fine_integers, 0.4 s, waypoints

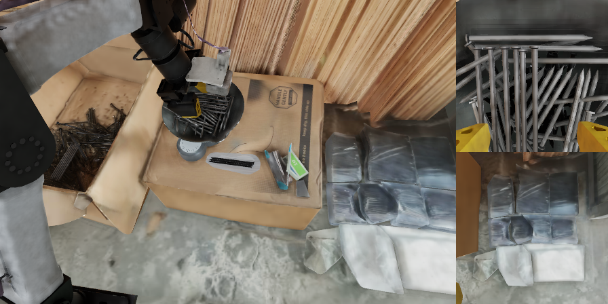R 271 -348 491, 46 2 -89, 3 -100 -1, 94. L 416 144 286, 2 -30 -95, -99 10 -5, 54. Camera 63 5 735, 46 12 -88, 14 -99 -6
27103,-34828,49109,-30392,-429,-7360,9440,41622,14401,28573,19668,-21814,3534,5412

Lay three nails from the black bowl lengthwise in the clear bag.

27100,-34824,49112,-30391,-430,-7361,9440,41496,14133,28173,19508,-21771,3469,5517
